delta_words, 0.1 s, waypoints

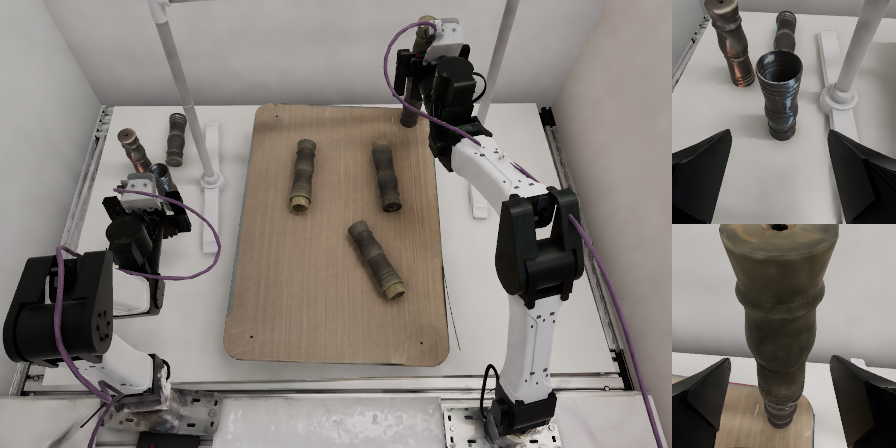R 173 694 755, -11 8 99, 99 -1 12, 81. L -343 842 530, -12 15 98, 99 0 12, 78. Camera 961, 1 87 50, 100 -1 0

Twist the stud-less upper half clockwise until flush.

R left 3 up 21 away 2 tipaway 3 ccw 1 close 17 L right 1 tipaway 1 close 1
